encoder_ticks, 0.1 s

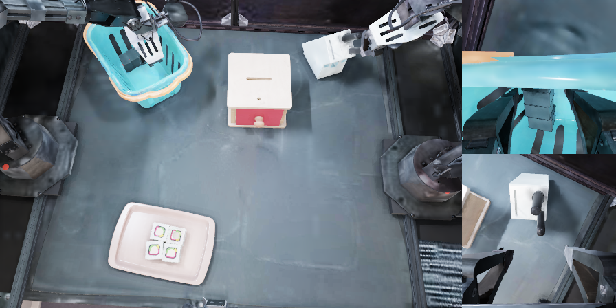R joints -57 -28 35 -1 63 8, 228 -313 200, 29 17 -94, 45 -89 -2, 61. L joints 42 9 27 22 45 -4, 303 231 52, 32 6 -95, -81 -51 -30, 55. Camera -283 -21 827, 36 1 -93, 6 -100 1
1401,1724,2447,2041,2765,2142,61,2530,2156,2355,2297,2564,2004,55

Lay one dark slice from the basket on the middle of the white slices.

1401,1724,2447,2041,2765,2142,62,2537,2173,2348,2302,2552,2006,56
